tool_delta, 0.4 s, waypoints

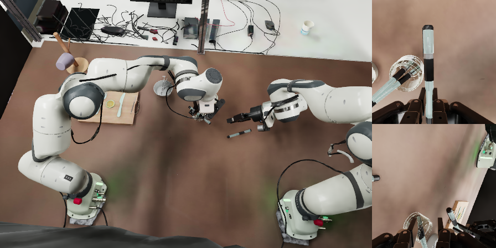R 241 1016 498, -83 56 -1, -53 -79 -32, 32. L 60 1011 551, -13 99 9, -63 -1 -78, 12. Camera 1168, 1 90 43, 100 -1 0

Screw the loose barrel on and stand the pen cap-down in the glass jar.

R513451479505512449499 L486477489510461535488
